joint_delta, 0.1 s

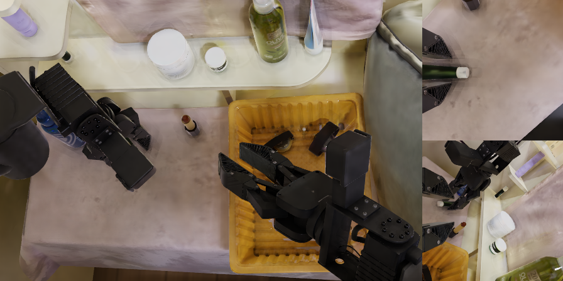R joints 1 -74 51 -129 -75 -9 0, 338 -82 160, 55 76 -34, 54 -64 -54, 35. L joints -50 41 -80 -104 -35 17 -79, 384 124 24, 0 0 -100, -71 71 0, 36. Camera 144 -202 866, 29 21 -93, 6 -98 -20

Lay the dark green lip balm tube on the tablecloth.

R500500500500500500500501 L504498496507498497506499
